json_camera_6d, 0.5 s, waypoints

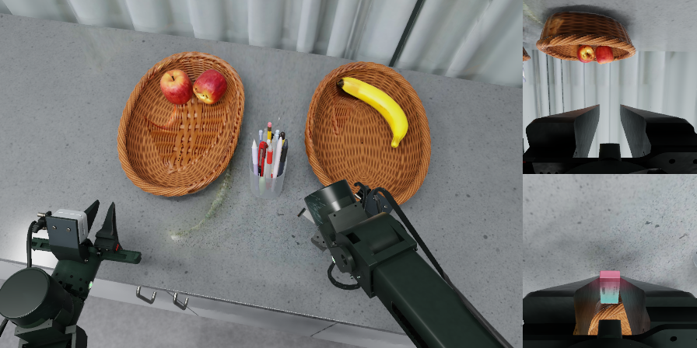R 138 122 693, 10 13 99, -77 -62 16, 20. L -258 57 652, 14 -80 59, -99 -12 6, 25. Camera 775, 1 -43 -90
{"right": {"position": [0.138, 0.122, 0.693], "rotation": [-0.631, 0.775, -0.037, -0.769, -0.618, 0.165], "gripper": 0.020}, "left": {"position": [-0.258, 0.057, 0.652], "rotation": [-0.024, 0.592, 0.806, -0.990, -0.124, 0.062], "gripper": 0.025}}

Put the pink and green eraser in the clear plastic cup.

{"right": {"position": [0.109, 0.079, 0.678], "rotation": [-0.904, 0.365, -0.220, -0.393, -0.915, 0.095], "gripper": 0.000}, "left": {"position": [-0.258, 0.057, 0.652], "rotation": [-0.024, 0.594, 0.804, -0.990, -0.124, 0.062], "gripper": 0.025}}
